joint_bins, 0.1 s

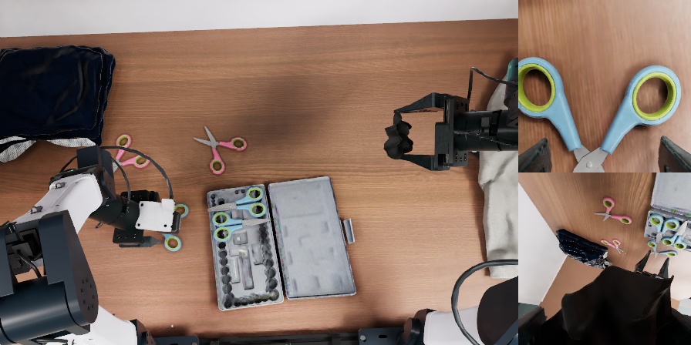R joints -17 91 86 -78 -51 68, 325 -211 268, 30 72 -62, -92 4 -40, 68. L joints 12 101 49 -44 22 109, 251 238 21, -3 -39 -92, -100 10 -1, 63. Camera 29 33 896, 36 -1 -93, -4 -100 0

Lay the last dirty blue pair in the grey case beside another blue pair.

128 128 128 128 128 128 77 128 128 129 128 128 129 178
